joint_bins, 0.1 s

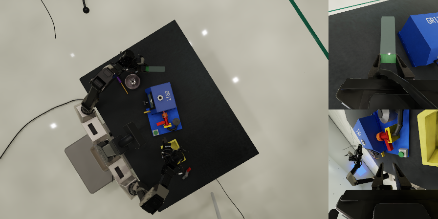R joints 21 75 -59 15 26 60, 312 -135 164, 24 73 -64, -48 -49 -73, 28. L joints 19 98 -57 -29 -54 17, 470 340 101, 66 -54 -52, -57 -81 12, 40. Camera 382 -31 1459, 3 5 -100, 85 -52 0

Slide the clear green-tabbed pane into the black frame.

132 130 128 124 128 127 72 128 126 132 126 124 131 0
